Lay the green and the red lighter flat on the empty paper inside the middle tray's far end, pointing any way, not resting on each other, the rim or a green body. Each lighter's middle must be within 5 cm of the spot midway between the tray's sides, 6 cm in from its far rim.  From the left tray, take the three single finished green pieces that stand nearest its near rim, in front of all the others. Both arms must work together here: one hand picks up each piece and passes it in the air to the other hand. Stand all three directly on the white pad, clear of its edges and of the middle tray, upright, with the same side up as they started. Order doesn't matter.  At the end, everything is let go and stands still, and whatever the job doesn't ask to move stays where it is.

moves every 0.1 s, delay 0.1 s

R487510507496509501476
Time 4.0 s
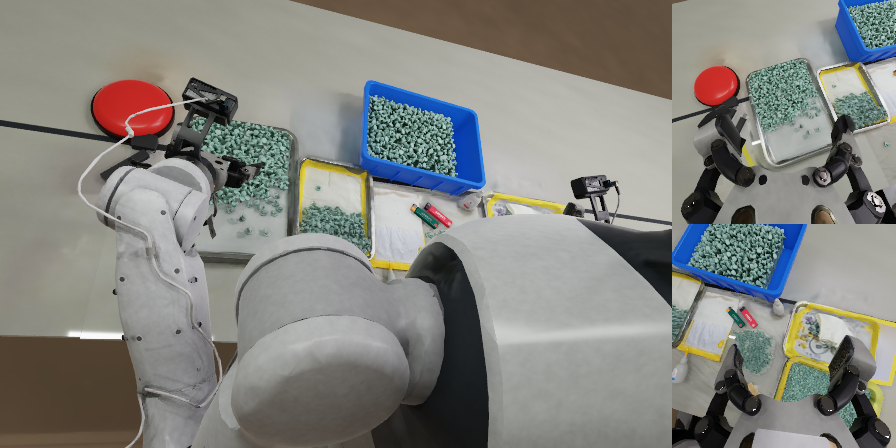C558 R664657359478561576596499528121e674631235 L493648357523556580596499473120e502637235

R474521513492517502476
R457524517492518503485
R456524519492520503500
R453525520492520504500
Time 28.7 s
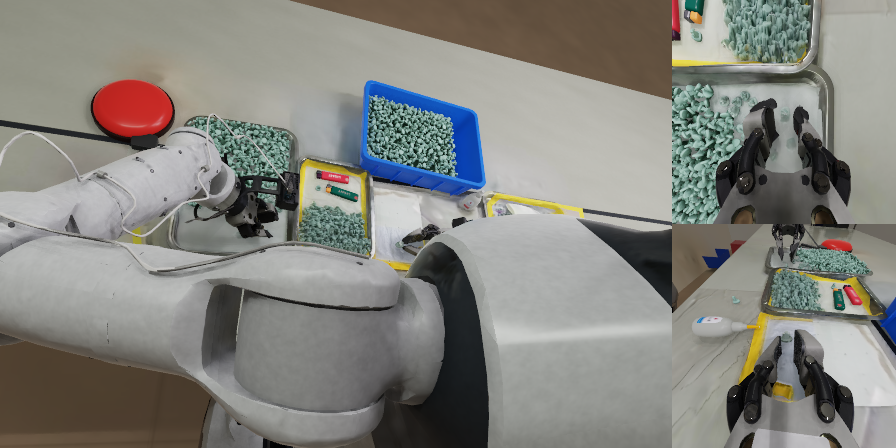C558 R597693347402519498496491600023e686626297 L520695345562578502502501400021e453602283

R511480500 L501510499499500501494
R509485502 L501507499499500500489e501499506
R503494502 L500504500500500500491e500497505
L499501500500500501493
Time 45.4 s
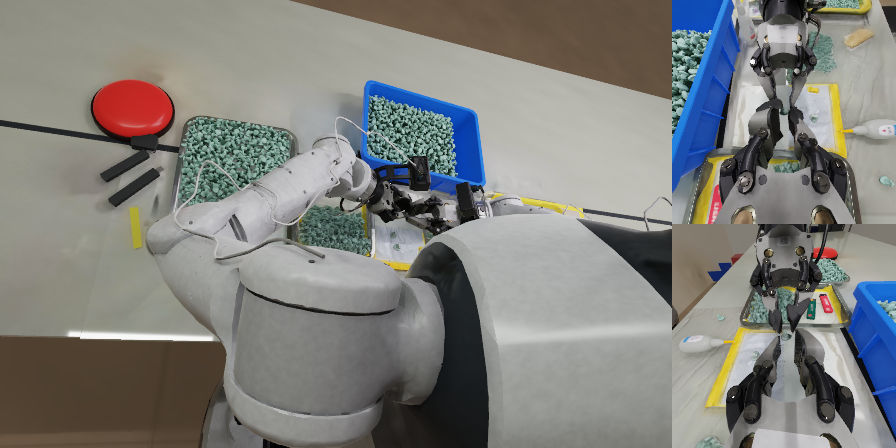C558 R596685362401516498498500600016e680618312 L596684361585553502502500400008e492631302

R500500499500500500494
R500500499500500500495
R500500500500500500495
R500500500500500500495
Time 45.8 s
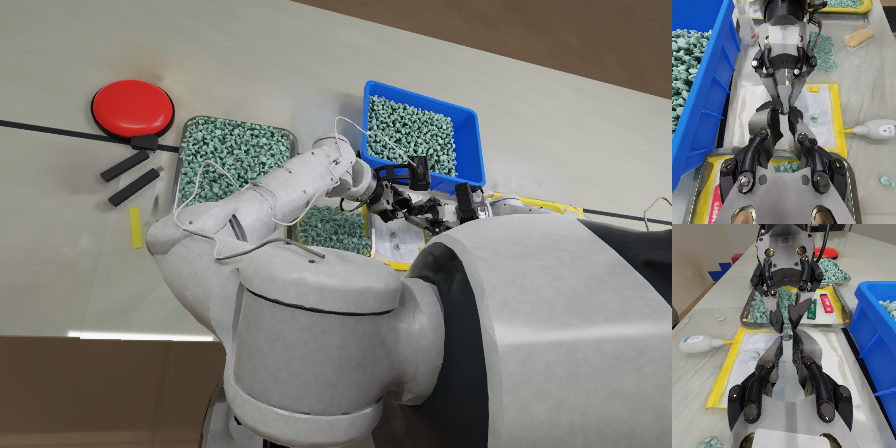C558 R596686361401516498498500600012e680619312 L596684361585553502502500400007e492631302

R500500500500500500495
R500500500500500500507
hold
hold
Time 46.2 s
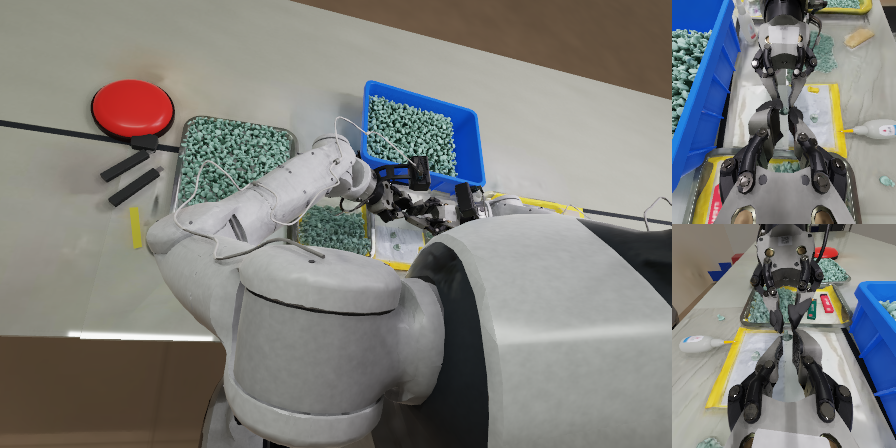C558 R596686361401516498498500600012e680619312 L596684361585553502502500400007e492631302

hold
R500500500500500500509 L500500500500500500515
L499500500500500500515
R501508500502500499500 L490495500500500500510
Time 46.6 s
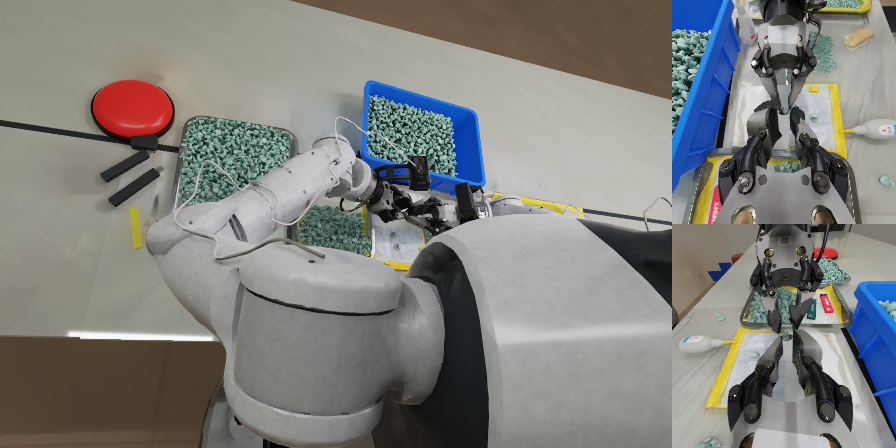C558 R596685362401516498498500600012e680619312 L596684361585553502502500400020e490630302

R502515499504499498500 L481490500e479488503
R502517498504499498500 L469484502e469482501
R502515498504499498500 L462480502
R501512498503499498500 L458478502
